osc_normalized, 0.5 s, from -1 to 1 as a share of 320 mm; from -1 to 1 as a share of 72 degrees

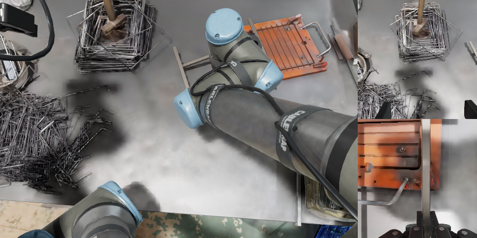R 539 -90 55, 21 -16 -96, -92 -36 -15, 10. L 379 333 416, 48 -2 -88, -1 -100 1, 88. Camera 64 -12 775, 41 8 -91, 9 -99 -4

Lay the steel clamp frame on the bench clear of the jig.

[0.000, 0.000, 0.011, 0.000, 0.000, 0.000, 1.00, 0.000, 0.000, 0.000, 0.000, 0.000, 0.000, -1.00]
